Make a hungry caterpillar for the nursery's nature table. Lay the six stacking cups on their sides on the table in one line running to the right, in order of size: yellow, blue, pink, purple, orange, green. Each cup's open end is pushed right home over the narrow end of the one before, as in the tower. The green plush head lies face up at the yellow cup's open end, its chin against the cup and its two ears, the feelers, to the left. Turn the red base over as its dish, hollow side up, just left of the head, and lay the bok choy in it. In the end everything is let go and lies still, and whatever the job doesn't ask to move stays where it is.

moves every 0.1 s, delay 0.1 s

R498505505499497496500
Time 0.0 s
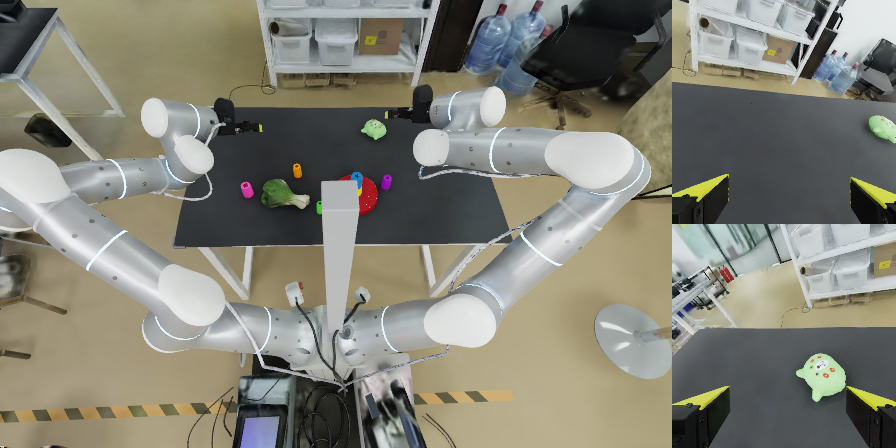C560 R554705479445561558584539538085e627617350 L425715472549566557587462469085e344633345

R497510510497494493500
R494519521495490486500
R492525531493486481500
R489528538492483478500
R488528542492483478500
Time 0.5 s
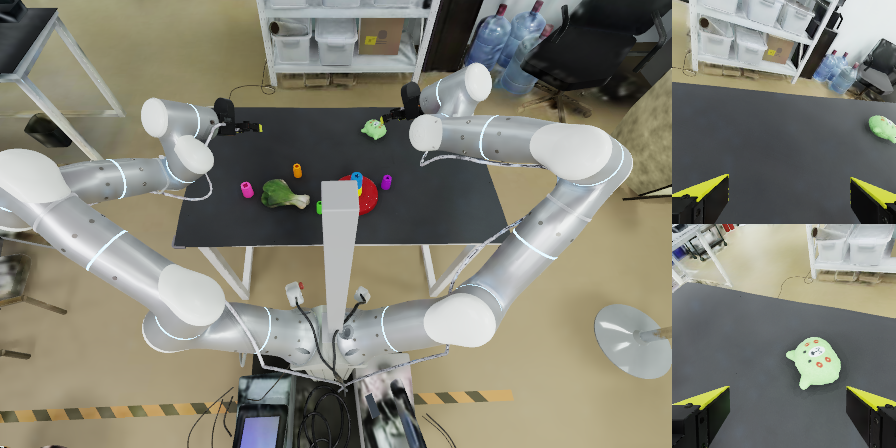C560 R552715485453578540583524551085e620620358 L425715472549566557587462469085e344633345

R486527542493483478500
R485528541493483478500
R485523536494486482500
R486519531496489486500
R490513522498493491500
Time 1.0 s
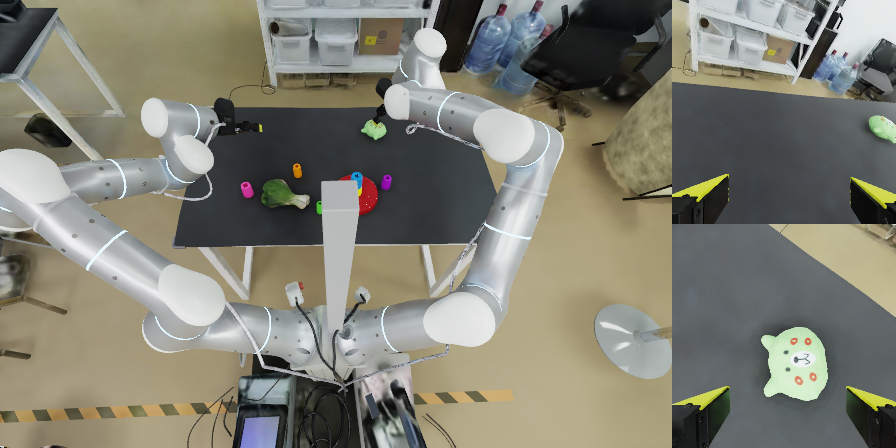C560 R548730501478596517569503572085e601630376 L425715472549566557587462469085e344633345

R493509515498496494500
R497504507499498497500
R497500505
R499500502
hold
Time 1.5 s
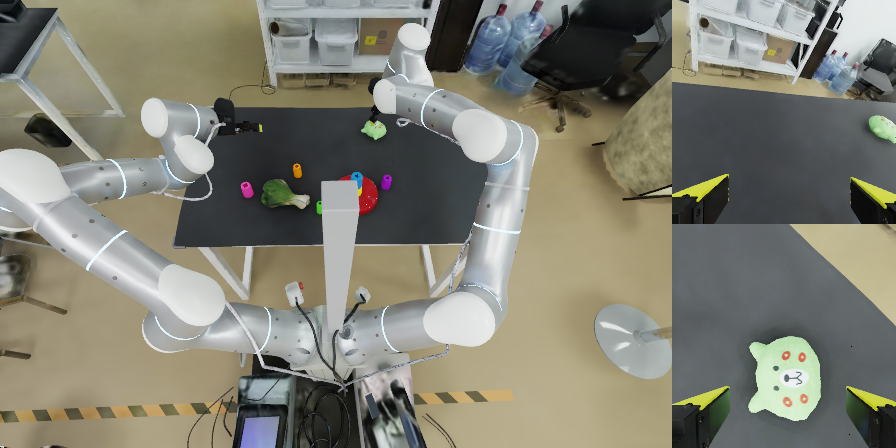C560 R545733505484598514565500576085e593635382 L425715472549566557587462469085e344633345

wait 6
R499506500
R498512501
R497522500
R497529501499499500500
R498532501
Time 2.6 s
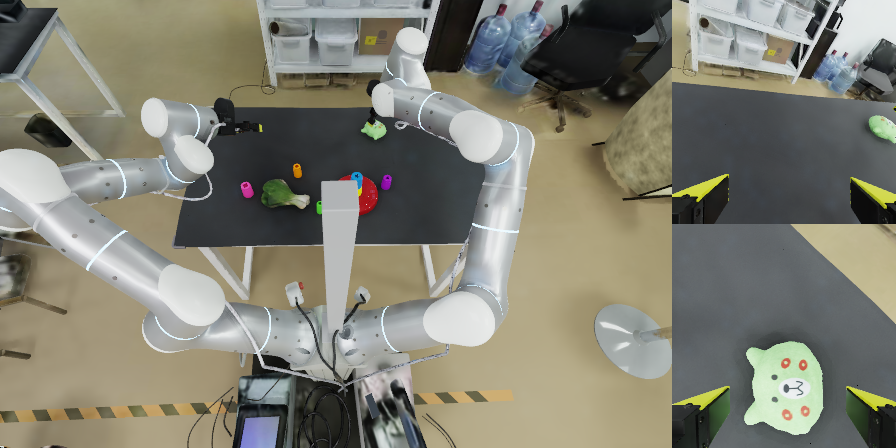C560 R544737507483598515564499576085e592637383 L425715472549566557587462469085e344633345

R497532502
R497527502
R497523501
R499516501
R501511501
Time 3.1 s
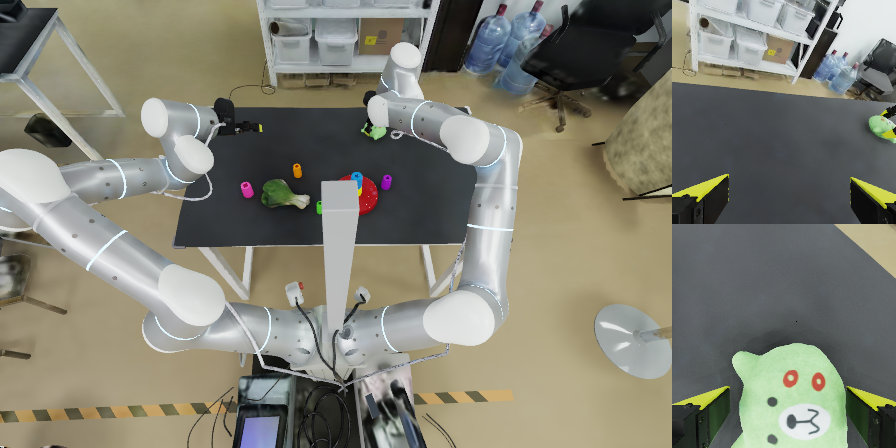C560 R542749508483598514564500577085e589643387 L425715472549566557587462469085e344633345

R502505501
R502502500
R502501500
R502501500
R502501500
R502501500
hold
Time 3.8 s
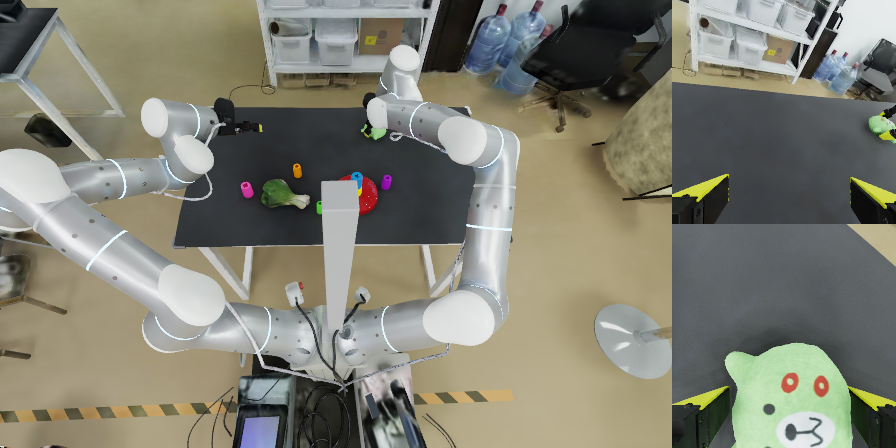C560 R542751508484598514564500577085e589645388 L425715472549566557587462469085e344633345

hold
hold
hold
R500500500500500500460
R500500500500500500460
R500500500500500500460
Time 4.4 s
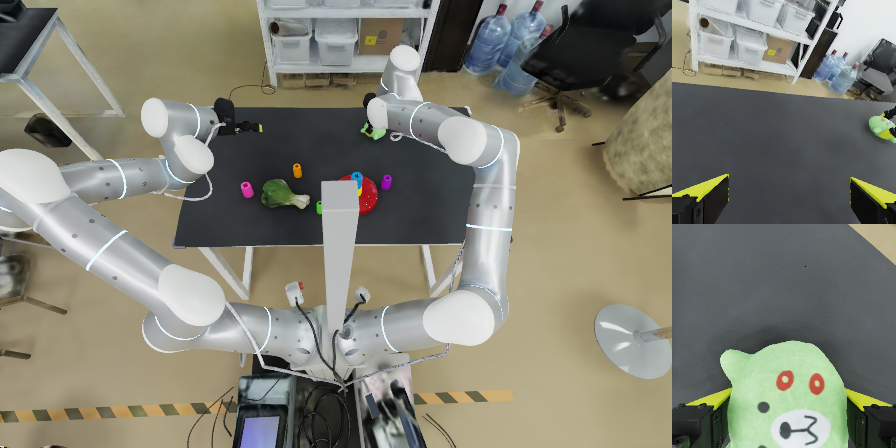C560 R542751508484598514564500577068e589645388 L425715472549566557587462469085e344633345

R500500500500500500460
R500500500500500500460
R500500500500500500460
R500493500
R500486500
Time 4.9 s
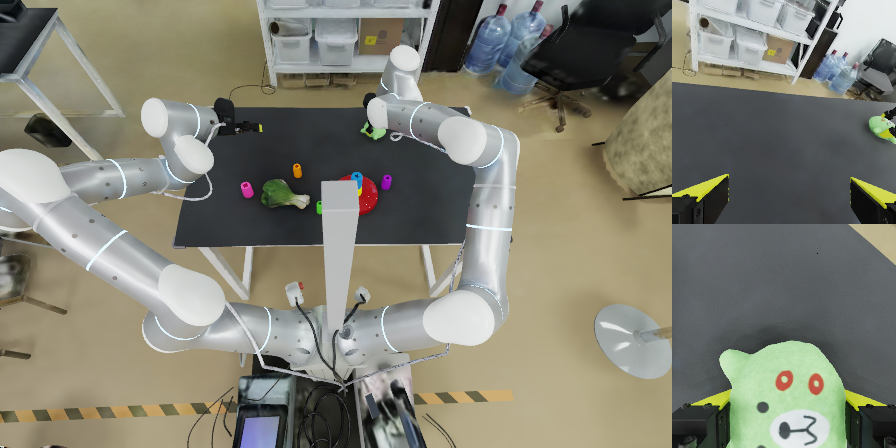C560 R542751508484598513564500577066e589644387 L425715472549566557587462469085e344633345

R494472498501502500490
R489462496501504500490
R468472484501511500490
R450485474501518500490
R439499461499518499490
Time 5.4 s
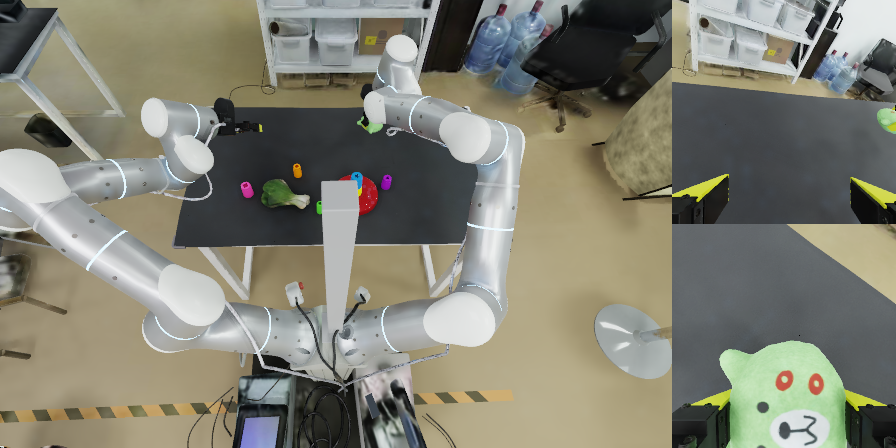C560 R535740505485597517576501565066e585637383 L425715472549566557587462469085e344633345

R437503459499519498490
R438504459499519498490
R438503460500519498490
R438502461500519497490
R437502462500518497490
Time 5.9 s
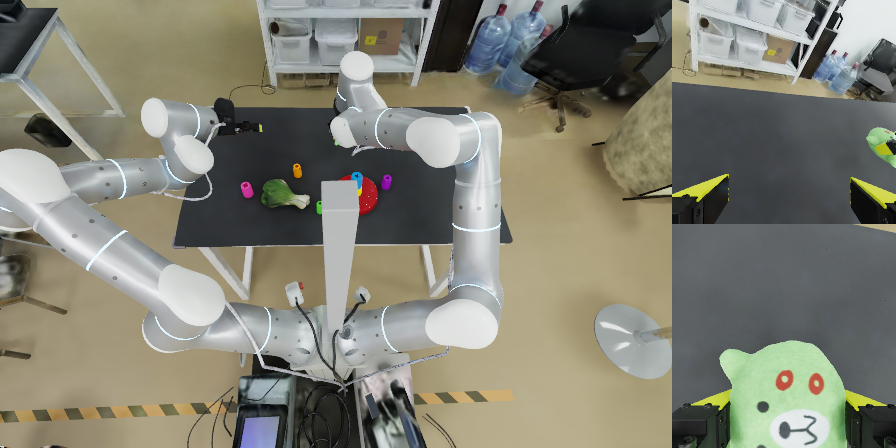C560 R506741487492598520596502527066e564626375 L425715472549566557587462469085e344633345

R445505468500515498490
R455508473500512498490
R475515484500507498490
R488519493
R498520498
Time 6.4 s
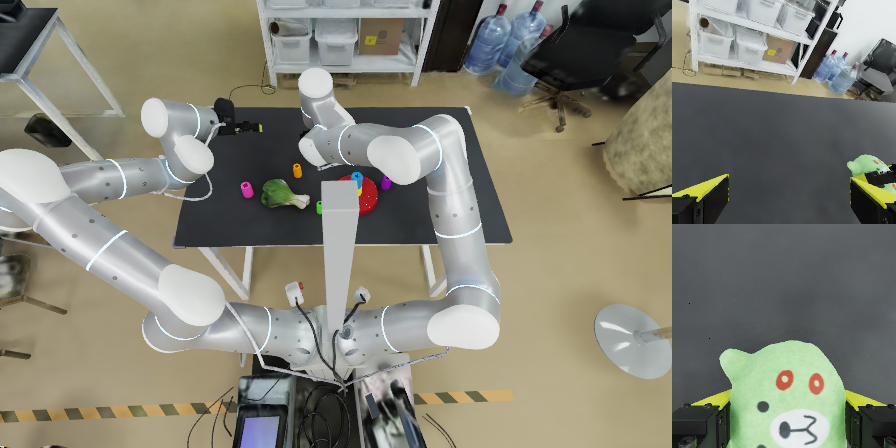C560 R485745474498598521600501504066e544625367 L425715472549566557587462469085e344633345

R502519499
R502514499
R502510499
R501504500
R501502500
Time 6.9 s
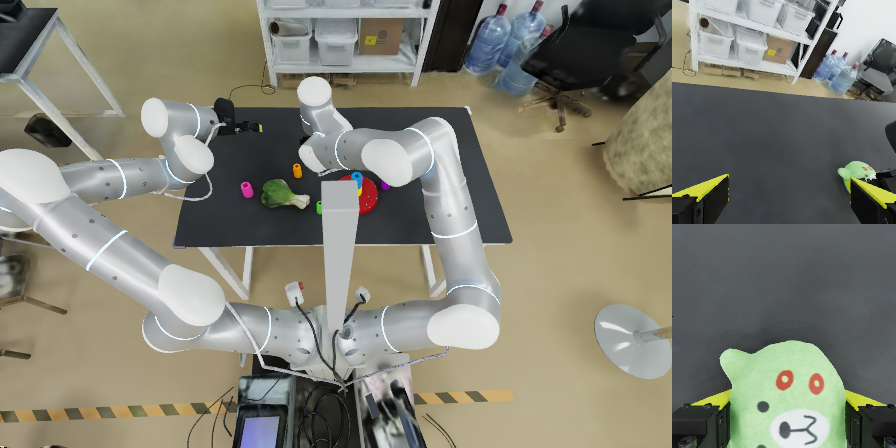C560 R484751474499598521600500504066e541628369 L425715472549566557587462469085e344633345

hold
hold
R500501500500501500520
R500500500500501500520
R500500500500500500516
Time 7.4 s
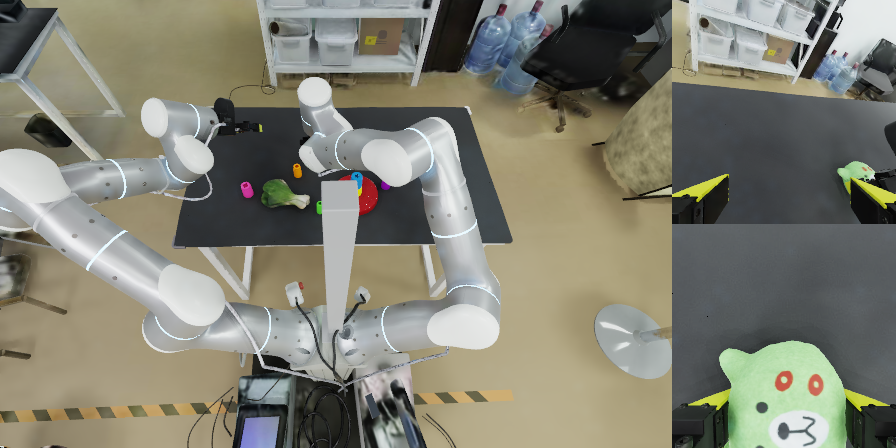C560 R485751474499598521600500503075e541629369 L425715472549566557587462469085e344633345

hold
hold
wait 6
R500493500
R500487500
R499472499
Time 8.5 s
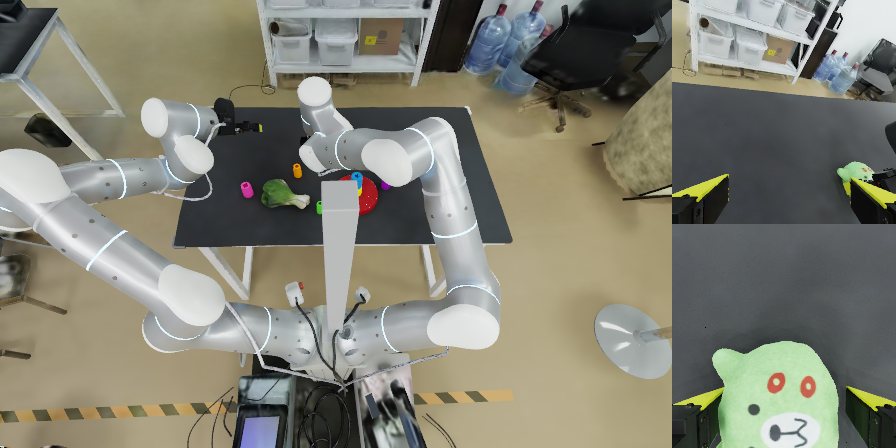C560 R485750474499598521600500503084e542628368 L425715472549566557587462469085e344633345

R499461499
R504458489496493499481
R510461478491487497481
R517465467486483495490
R522469460482479494500
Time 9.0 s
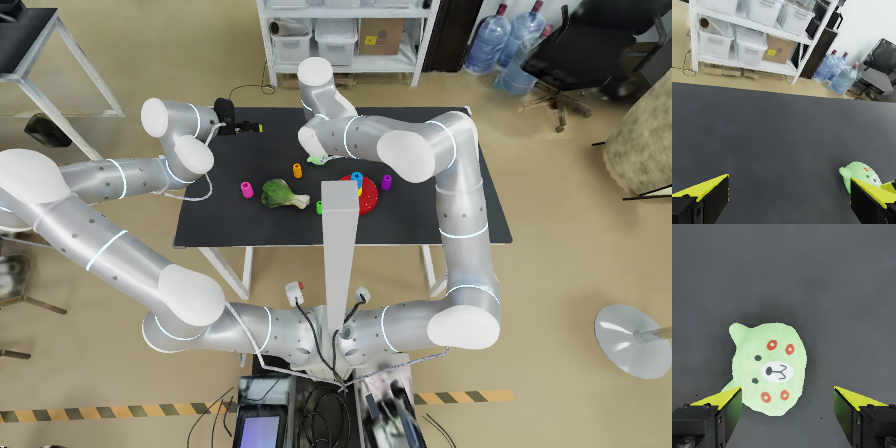C560 R491736466504599510598494517066e550620365 L425715472549566557587462469085e344633345

R524471458481478494500
R524472459482479494500
R523473460482479494500
R522475460482479494500
R517479468486483495500
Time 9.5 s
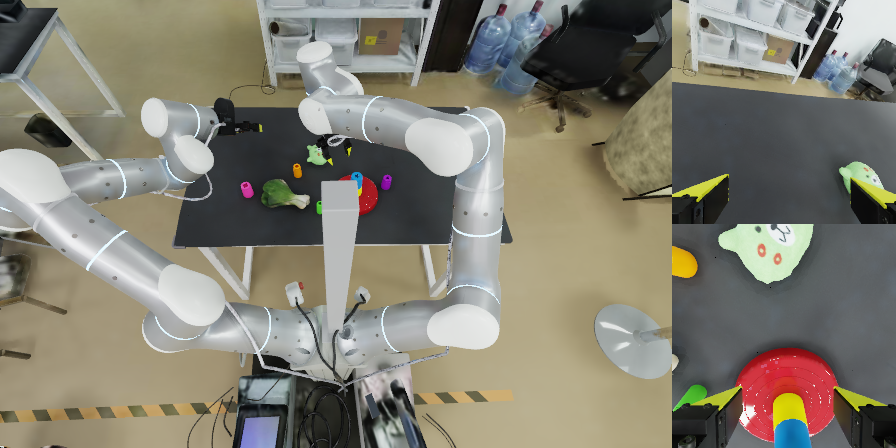C560 R506723443522595479581494558066e562615364 L425715472549566557587462469085e344633345

R514483474489486496500
R509489482492490497500
R504493489496494498500
R501496496499497499500
R500498498
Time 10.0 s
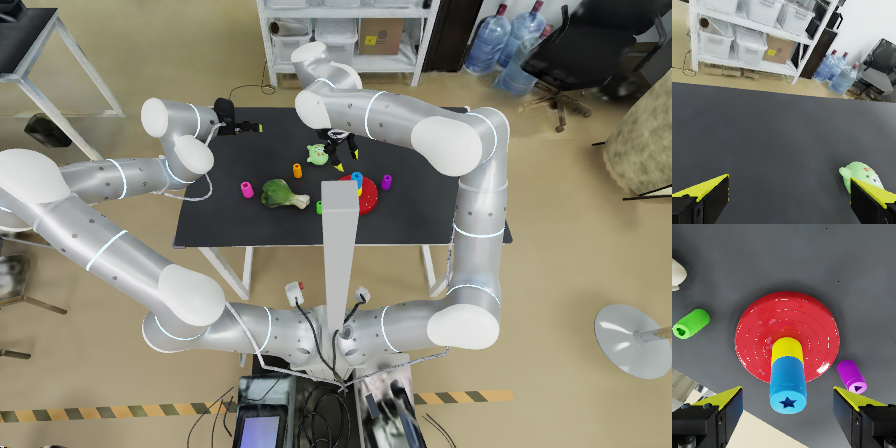C560 R512718433532590469569500572066e564614363 L425715472549566557587462469085e344633345

hold
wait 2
R502505497
R505509495
R509517492
R512522491
